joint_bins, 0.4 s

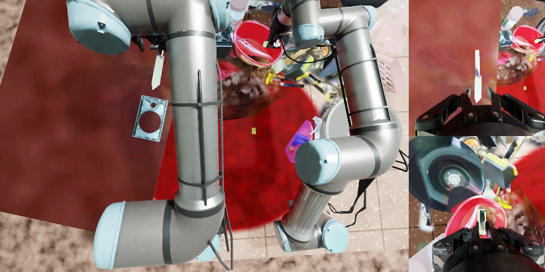R joints 93 -39 43 -96 -92 -82, 823 -81 152, 4 -3 -100, -99 9 -4, 19. L joints 90 -60 42 -71 -90 -168, 678 383 391, -1 1 -100, -22 -98 -1, 50. Camera 373 246 896, 6 -2 -100, -5 -100 1

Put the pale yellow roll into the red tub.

128 137 121 132 128 120 0 128 128 128 128 128 128 146
